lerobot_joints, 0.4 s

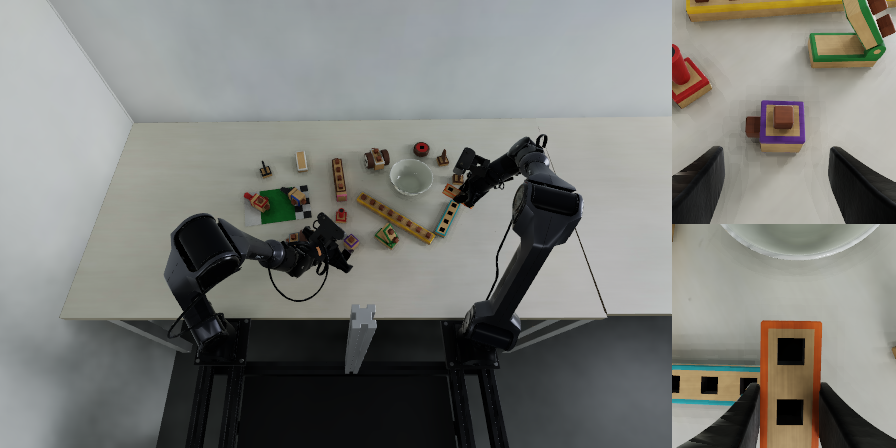R joints -14 121 -83 29 61 -93, 407 -332 70, 10 38 -92, 87 -48 -10, 31. L joints -54 102 -32 -17 -21 10, 249 15 53, 49 -49 -72, -70 -71 0, 62. Camera -170 16 934, 48 1 -88, 2 -100 0
{"right_j1.pos": -14.5, "right_j2.pos": 121.3, "right_j3.pos": -83.1, "right_j4.pos": 28.6, "right_j5.pos": 61.4, "right_j6.pos": -92.7, "right_grip.pos": 31, "left_j1.pos": -54.4, "left_j2.pos": 102.2, "left_j3.pos": -31.7, "left_j4.pos": -17.5, "left_j5.pos": -21.1, "left_j6.pos": 9.5, "left_grip.pos": 62}

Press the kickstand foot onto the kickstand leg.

{"right_j1.pos": -14.4, "right_j2.pos": 123.1, "right_j3.pos": -81.5, "right_j4.pos": 30.2, "right_j5.pos": 59.3, "right_j6.pos": -94.3, "right_grip.pos": 0, "left_j1.pos": -54.4, "left_j2.pos": 102.2, "left_j3.pos": -31.7, "left_j4.pos": -17.5, "left_j5.pos": -21.1, "left_j6.pos": 9.5, "left_grip.pos": 63}
